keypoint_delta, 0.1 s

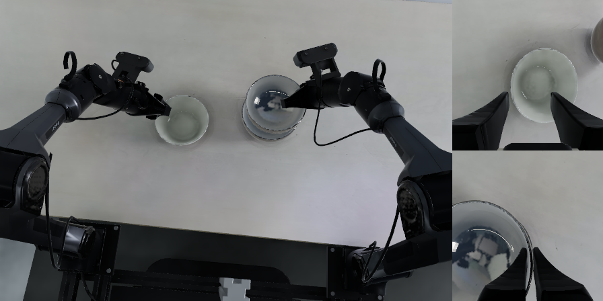R 178 818 396, -28 88 39, 93 15 34, 6. L -159 828 369, 41 89 20, 86 -30 -42, 48. Camera 938, 0 95 30, 100 0 0

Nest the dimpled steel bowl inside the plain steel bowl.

R498515501505499505493497500 L483502494506498496498502498
